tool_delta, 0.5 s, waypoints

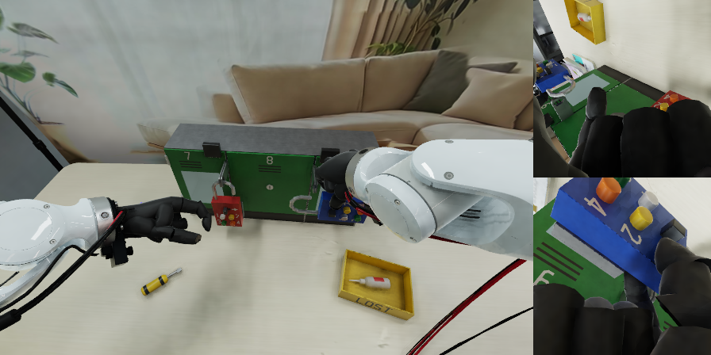R 134 375 316, -21 98 0, -12 -2 -99, 21, tips -4 -138 189, -4 -166 189, -20 -127 109, -5 -129 101, 11 -124 92. L -128 380 234, 93 25 -28, 6 62 78, 45, tips -33 107 192, -32 161 188, -34 122 110, -15 126 105, -3 128 97. Camera 613, -1 70 71, 100 1 0

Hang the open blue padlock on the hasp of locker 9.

R499456502500500499479t500500500i500500500 L500500500500500500503t500500500i500500500r500500500
